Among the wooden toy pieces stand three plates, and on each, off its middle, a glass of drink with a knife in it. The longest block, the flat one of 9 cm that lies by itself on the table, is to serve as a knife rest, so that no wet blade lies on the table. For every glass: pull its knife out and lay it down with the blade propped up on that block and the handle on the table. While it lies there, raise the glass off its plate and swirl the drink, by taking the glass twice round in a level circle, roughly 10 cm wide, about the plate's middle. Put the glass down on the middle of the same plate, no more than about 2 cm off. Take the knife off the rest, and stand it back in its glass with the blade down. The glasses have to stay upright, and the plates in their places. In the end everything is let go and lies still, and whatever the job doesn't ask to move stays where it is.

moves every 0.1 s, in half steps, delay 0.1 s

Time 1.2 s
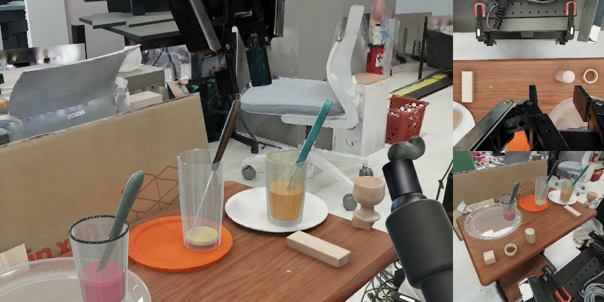C521 R500542396522595480433500426044e577444342

R439524515481498477500
R439528515481498475500
R440528513481498475500
R442528514482498480500
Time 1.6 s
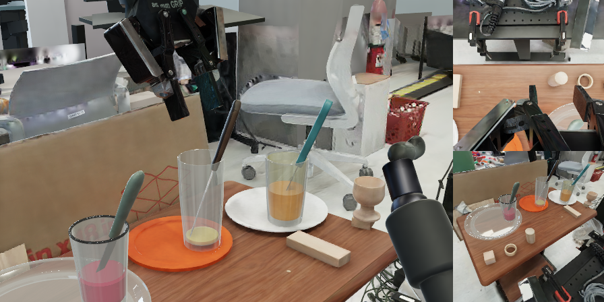C521 R488549399538587467434500425044e558457357

R441528516484498482500
R443530518489498485500
R445530516490498488500
R465516511495498493500
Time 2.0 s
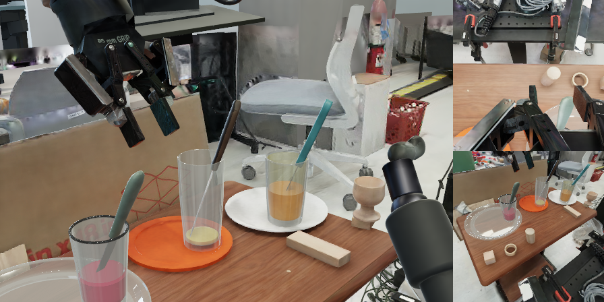C521 R477557401547579460435500424044e543474367

R471510510
R472510508
R468516505
R476520505498498498500
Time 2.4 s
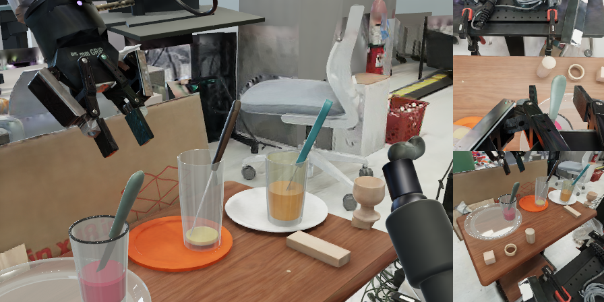C521 R471560403548578460436500423044e536487370

R482510506
R486504507
R487508505
R489508504502498500500
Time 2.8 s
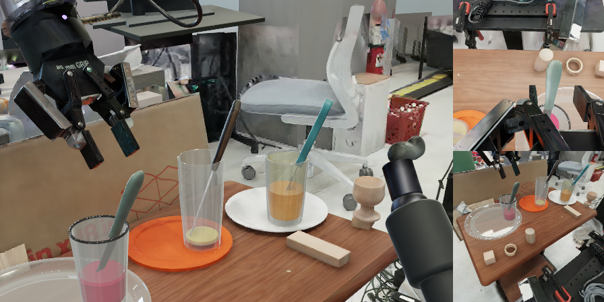C521 R468562404548577459436500423044e532496371

R487508503e490520498
R487506503
R491506504502500500500e492524500
R495504503e498504500
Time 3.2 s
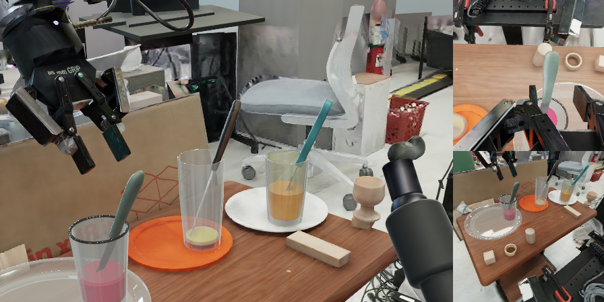C521 R466564405548578461437500423044e530501371

hold
R500496498
hold
hold
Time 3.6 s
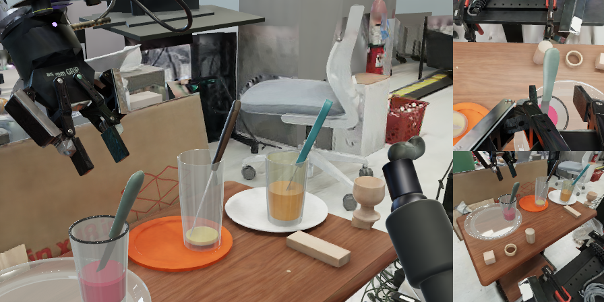C521 R466564405549578461437501423044e530502371

hold
hold
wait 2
R510518492
R520536482
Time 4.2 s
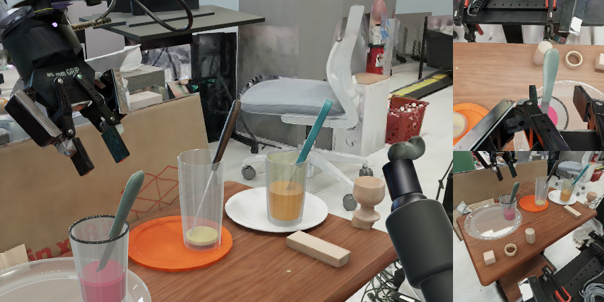C521 R466565404548578461437501423044e531498371

R528544476
R525538479
R516528485
R511522488
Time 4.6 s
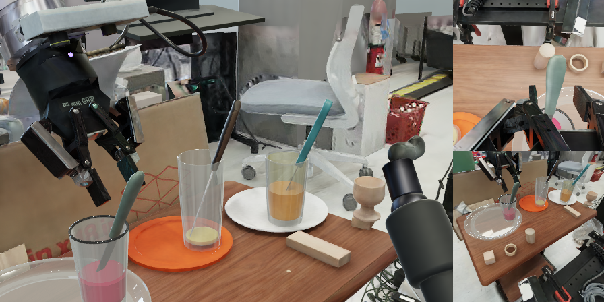C521 R471573400549578461437501423044e535488369

R506512491500500502460
R503506495500500502460
R503502497500500502460
R500500498500498500468
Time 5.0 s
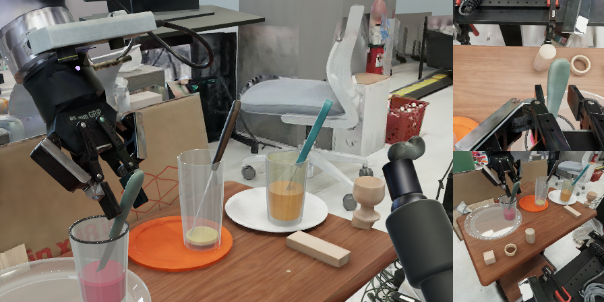C521 R472574399548579461436500423023e536485369

R498500498500498500478
R498500500500498500482
R500490498500500500482
R502478498500500500482
R510450492
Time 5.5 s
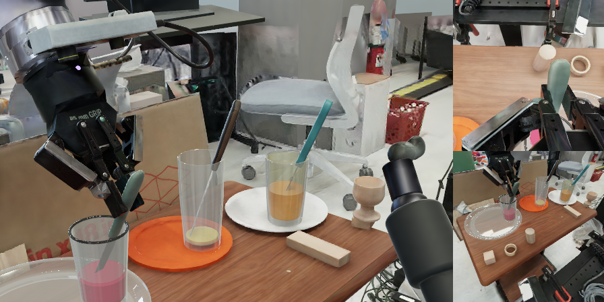C521 R472573399548579461437500423018e537483368

R515430489
R518416484
R518414484
R518424485
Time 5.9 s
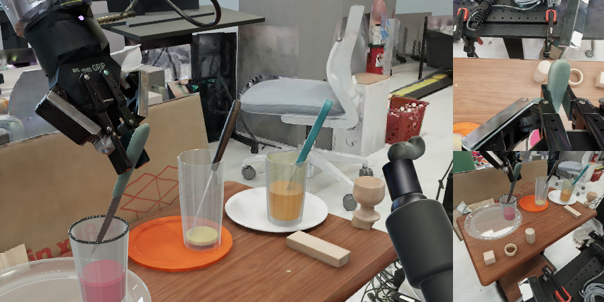C521 R475557397548579461437500423018e541476366

R515430487
R508464492
R503490495
R500508498
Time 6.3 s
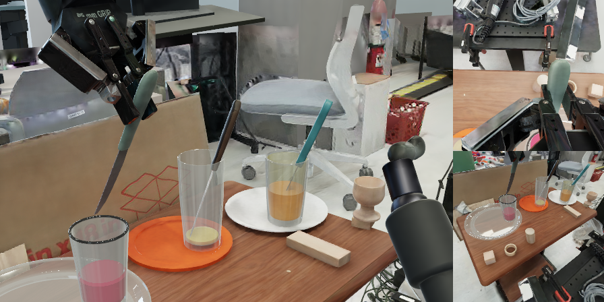C521 R477548395548579461437500423018e543471364

R498504500
hold
hold
hold
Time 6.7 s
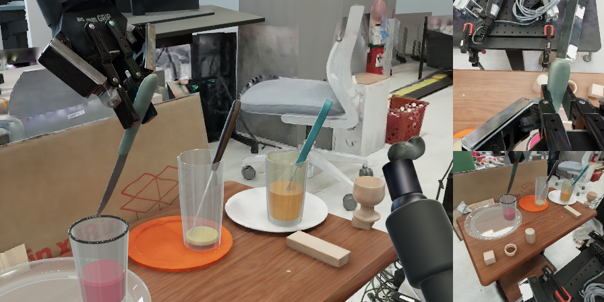C521 R477548395548579461436500423018e545470364

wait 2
R502498500500502502490
R504496501502504502490
R517496506508516508490
R529500508511524513490
R543506510515530518490
R547514510517532516490
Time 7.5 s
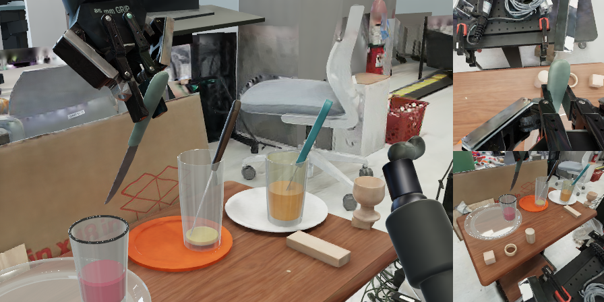C521 R482547398535585460425500434018e553462361

R543522508519532515490
R543524508518532512490
R543524510518532512490
R545528510518532510490
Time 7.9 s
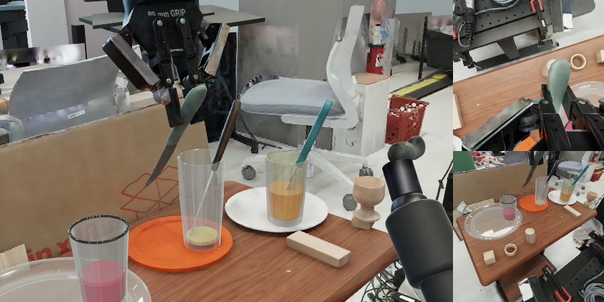C521 R490551400519592465411501454018e566450353

R543530508519534508490
R541534507519534508490
R541538511519534508490
R541542511517534506490
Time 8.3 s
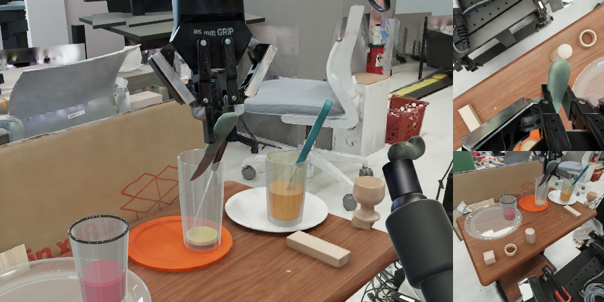C521 R499558402506597475402500478018e576445346

R539546511518534504490
R534550514518534502490
R533556518520534500490
R531558519521534499490
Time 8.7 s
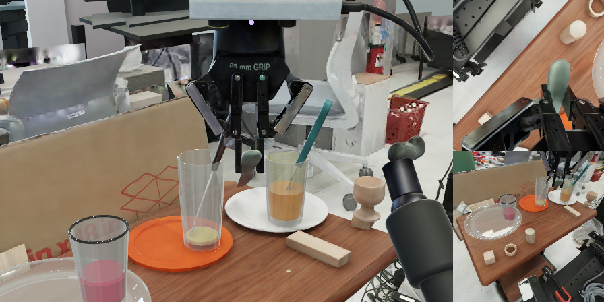C521 R505568405500599486400500504018e580443342

R528560523523532499490
R525560524523530497490
R520564529526528494490
R517566533526528492490
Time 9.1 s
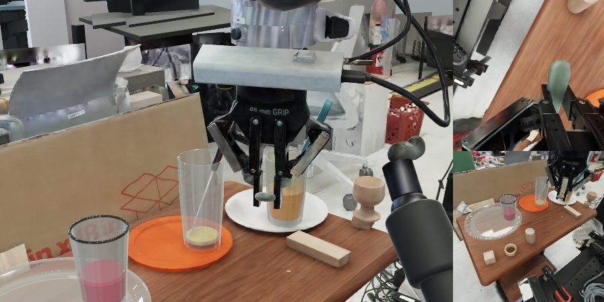C521 R511580410501600502404501527018e578444344

R513564534529526490490
R513562534531524490490
R511560535532522487490
R509558535532520485490
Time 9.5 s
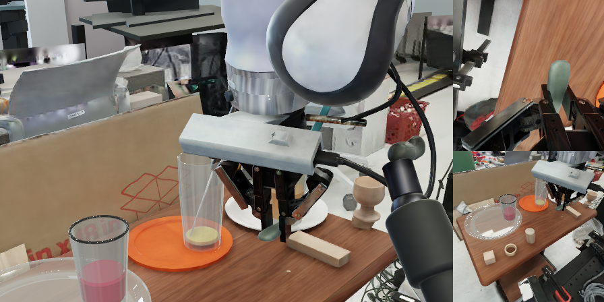C521 R514593415511597521410500544018e571448350

R502534527521512490490
R501528523516508491490
R507526522516510491490
R505536524519510488490
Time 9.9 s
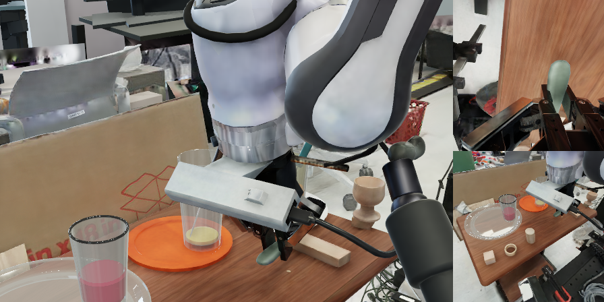C521 R515600421521592533415500553018e563452354

R497528512512506492490
R500514510507504495490
R505512507
R503520505504500499490
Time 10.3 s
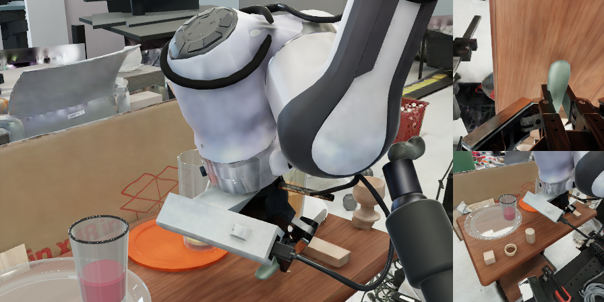C521 R515605422526589537417501556018e557456356

R499518506
R499514504504500499490
R499514504
R499514504503502497490
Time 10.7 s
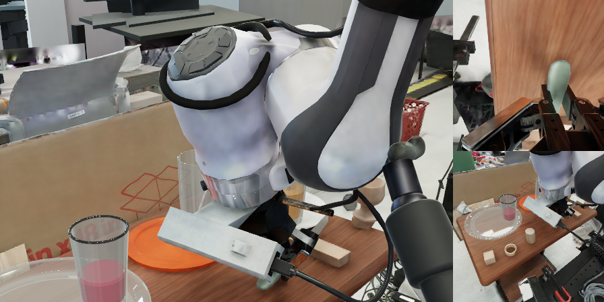C521 R515608422526588539417500556018e555458357

R501510504
R499504504
hold
hold
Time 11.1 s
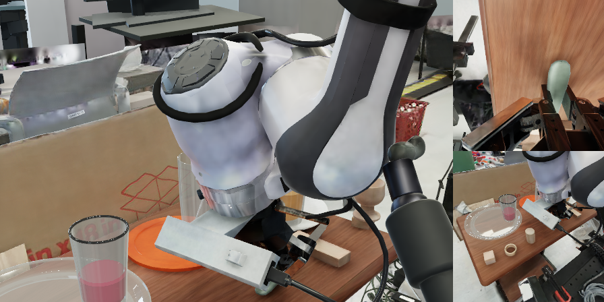C521 R515610423528588539418500557018e553459358

hold
R502500500500500500526
R500502500500500500526
R500502500500500500526
R500502500500500500517
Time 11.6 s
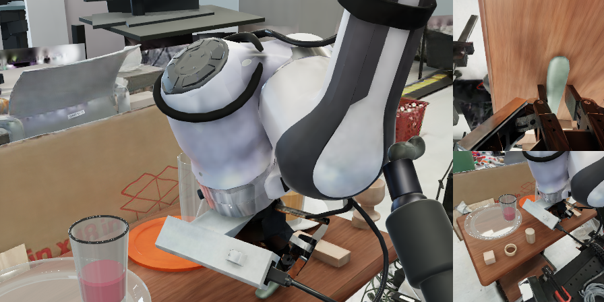C521 R515610423528588539418501557035e553459357

R498488498500500500508
R497476495
R489452487492498506500
R484438480483498511500
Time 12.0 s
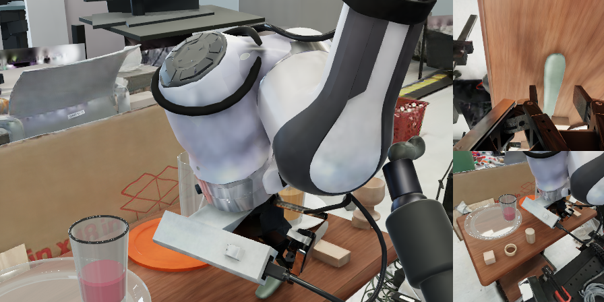C521 R513606422526589538418500557044e556457356

R468432477474496517540
R454436475469494518540
R437440472469494518540
R431438470472494514532
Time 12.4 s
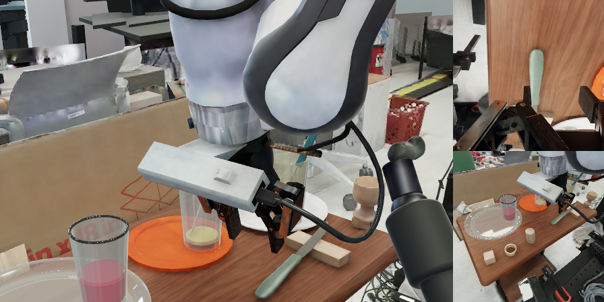C521 R504592418513597521416499554064e565451353

R428440474479494512523
R431442476484496509514
R440454483488496506506
R444460483489496504500
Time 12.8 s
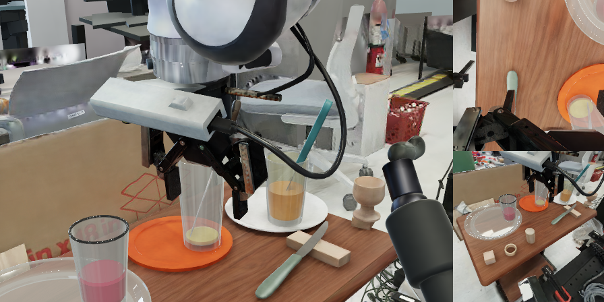C521 R489581413505599510414499551088e566449351

R446472486493496503500
R443480489494496501500
R441490489494498501500
R441494489493498503500
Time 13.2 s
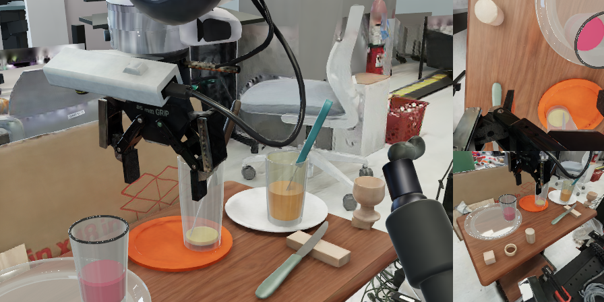C521 R477576411503600506413500549088e564451352

R464498494
R473500494496500501500
R471500493
R463500492496500501500
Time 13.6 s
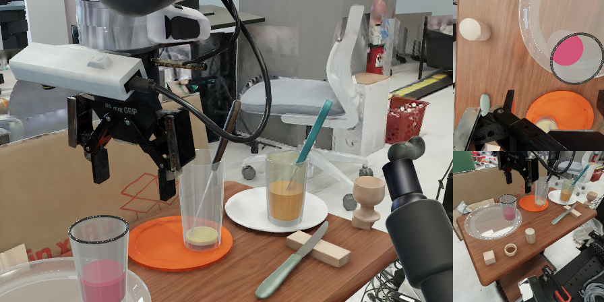C521 R470576409501600503413499549088e560453354

R473502494
R484500497
R486500497498498500500
R485500495
